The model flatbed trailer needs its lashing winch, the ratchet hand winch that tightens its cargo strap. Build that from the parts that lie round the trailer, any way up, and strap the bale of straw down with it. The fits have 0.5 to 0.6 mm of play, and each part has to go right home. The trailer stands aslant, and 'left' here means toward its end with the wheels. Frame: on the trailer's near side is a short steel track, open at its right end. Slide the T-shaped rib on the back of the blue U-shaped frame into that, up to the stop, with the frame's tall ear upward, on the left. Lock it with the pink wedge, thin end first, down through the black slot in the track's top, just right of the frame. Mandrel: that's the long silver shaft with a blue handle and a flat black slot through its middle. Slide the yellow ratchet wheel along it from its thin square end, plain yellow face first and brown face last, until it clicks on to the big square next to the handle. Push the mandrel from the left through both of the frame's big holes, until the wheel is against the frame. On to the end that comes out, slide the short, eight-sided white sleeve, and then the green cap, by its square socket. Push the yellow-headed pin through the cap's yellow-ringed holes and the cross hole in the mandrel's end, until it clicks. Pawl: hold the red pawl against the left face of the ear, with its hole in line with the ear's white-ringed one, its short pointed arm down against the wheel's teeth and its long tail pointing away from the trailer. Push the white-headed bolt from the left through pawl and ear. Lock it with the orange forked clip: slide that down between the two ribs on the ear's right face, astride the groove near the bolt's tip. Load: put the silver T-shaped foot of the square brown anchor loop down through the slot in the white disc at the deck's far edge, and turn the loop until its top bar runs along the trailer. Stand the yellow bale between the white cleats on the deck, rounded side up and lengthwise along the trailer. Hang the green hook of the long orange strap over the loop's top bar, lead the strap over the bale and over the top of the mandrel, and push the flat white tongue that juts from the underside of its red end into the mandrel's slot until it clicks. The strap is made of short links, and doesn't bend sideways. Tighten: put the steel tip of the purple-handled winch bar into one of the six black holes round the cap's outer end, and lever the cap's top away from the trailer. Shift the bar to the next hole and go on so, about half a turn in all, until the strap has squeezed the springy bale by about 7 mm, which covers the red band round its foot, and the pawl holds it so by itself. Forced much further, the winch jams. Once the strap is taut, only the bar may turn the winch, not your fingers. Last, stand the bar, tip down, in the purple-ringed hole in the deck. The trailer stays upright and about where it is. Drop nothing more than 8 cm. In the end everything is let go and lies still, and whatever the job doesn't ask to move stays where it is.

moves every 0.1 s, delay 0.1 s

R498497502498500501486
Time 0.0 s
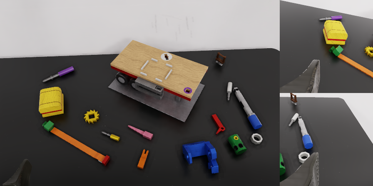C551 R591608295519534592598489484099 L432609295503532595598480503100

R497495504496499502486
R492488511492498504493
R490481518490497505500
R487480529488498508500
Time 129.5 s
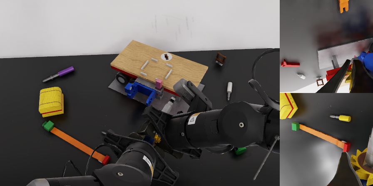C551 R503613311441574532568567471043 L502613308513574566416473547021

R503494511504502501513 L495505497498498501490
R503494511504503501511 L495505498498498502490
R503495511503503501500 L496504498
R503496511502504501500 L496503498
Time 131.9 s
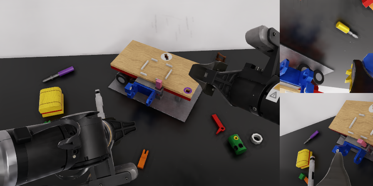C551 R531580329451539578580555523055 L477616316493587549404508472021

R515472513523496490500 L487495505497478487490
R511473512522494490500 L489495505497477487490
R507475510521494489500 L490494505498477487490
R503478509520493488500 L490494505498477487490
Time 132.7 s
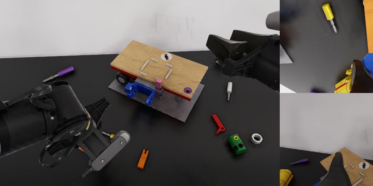C551 R536565336448514584585516550055 L467616318491593536432521429021

R488492515517490483500 L493495505499478487490
R486498516515489483500 L494494505499477487490
R484503517513488483500 L494494506499477487490
R483510518511487482500 L495494506498477487490
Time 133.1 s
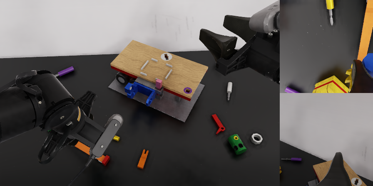C551 R531564340440511579579491561055 L463617319493595531454524414021

R482515519510486482500 L496494506498477487490
R482523520508484482500 L497494506499477487490
R482529520506484482500 L497495507499477488490
R483535519503483483500 L498495507498477488490
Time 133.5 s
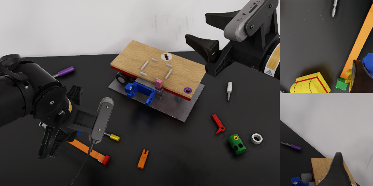C551 R525570346430517569564471571055 L460617319496597525479524405021

R484539518502484484500 L499495507498478488490
R490531514501488489500 L500496506499484491490
R492533512499488490500 L501497506499485492490
R494534512499488491500 L501498507499485492490
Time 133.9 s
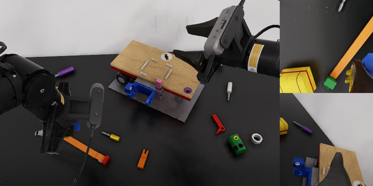C551 R521581350423527558546462580055 L459616320500598522500522402021

R494535511498489491500 L501498507499485492490
R497526508498493494500 L501498506499489494490
R499521507498494496500 L502497506500491495490
R500519506498495497500 L502497506500491495490
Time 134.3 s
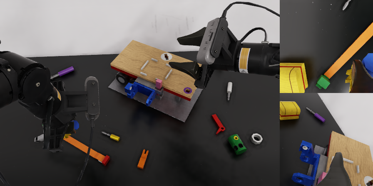C551 R519590352420534549534460585055 L458616321503598520513519403021

R500519506498495497500 L502497506500491495490
R500518505498496497500 L502497506500492496490
R501515506499496497500 L502497506500494496490
R501512505499497498500 L502498506501494496490
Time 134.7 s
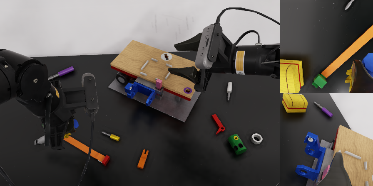C551 R518596353418538543528461588055 L458616321504598519520518404021

R501511505499498498500 L503498506501495496490
R501511505499498498500 L503498506501495497490
R501511505499498498500 L503498506501495497490
R501509505 L503497506501495497490
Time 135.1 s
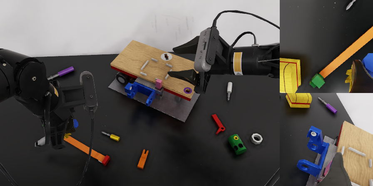C551 R518599353418540540524461589055 L458616321505598518524516404021

R502506504 L503497506501496497490
R502504504 L503497505501497498490
R502503504 L502497505502498498490
R502503504 L502497505
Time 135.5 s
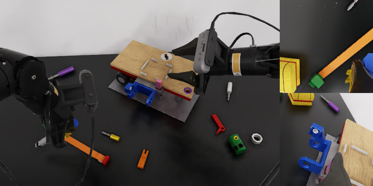C551 R518600354418541540523461589055 L458616322506598518526516405021

R502502504 L502498504
R502502503 L502498504
R501501502 L502498504
L501498503
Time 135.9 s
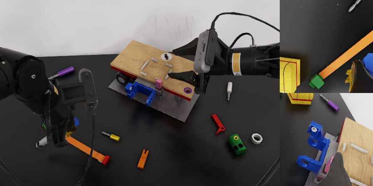C551 R519600354418541540524461589055 L458616322507598519527516405021

hold
hold
hold
R499514501498496498500 L499500502498493497490
R499528502496492496500 L498500504496486494490
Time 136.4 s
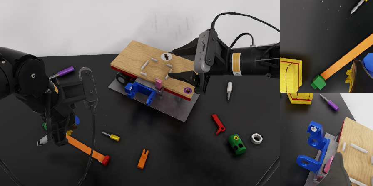C551 R518601355418541539523461589055 L459615323508598520529517406021

R500530501496492496500 L498500506495481491490
R500524500496494497500 L499501505494479490490
R500512499498497498500 L499502504493479490490
R500504499 L499502504492479490490
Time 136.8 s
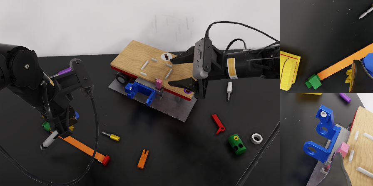C551 R518610355417546531515464592055 L458615326514597518551509414021

L499502505492480490490
L500501506492480490490
L501501507492480489490
L501501507492479489490
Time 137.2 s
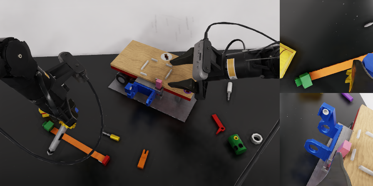C551 R518610355417546531514464592055 L458615329521597516570497428021

L501501508492479489490
L501501509492480489490
L501501510491480489490
L502501510491480488490
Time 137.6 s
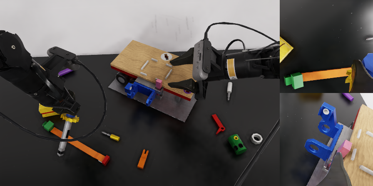C551 R518610355417546531514464592055 L458615333528595515584484448021

L502501510491480488490
L502501511491481488490
L502501512491481488490
L502501513490481488490
